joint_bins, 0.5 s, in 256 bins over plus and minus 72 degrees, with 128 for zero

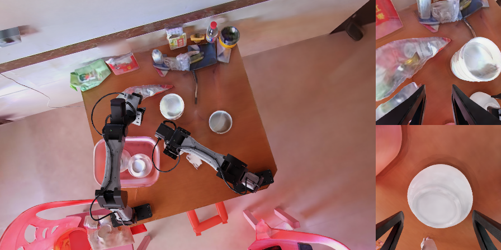R joints 45 122 98 -64 -9 1, 275 4 68, -9 14 -99, 69 -70 -16, 98. L joints -17 117 107 -49 18 11, 474 113 177, 37 -43 -82, -57 -81 17, 39. Camera 255 -58 1461, 7 -1 -100, -27 -96 -1

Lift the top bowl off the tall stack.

122 102 106 142 125 121 255 117 138 141 128 123 118 101
